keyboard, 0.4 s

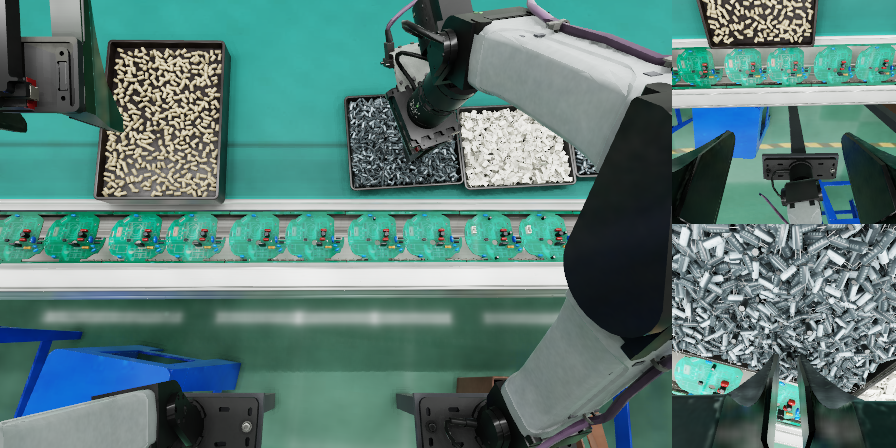R 128 487 347, -14 94 31, 92 1 38, 15. L -245 250 217, 2 89 46, 100 -1 -1, 87. Camera 558, 0 91 41, 100 0 0

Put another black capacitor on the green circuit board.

R> r3 w1 q1 x4
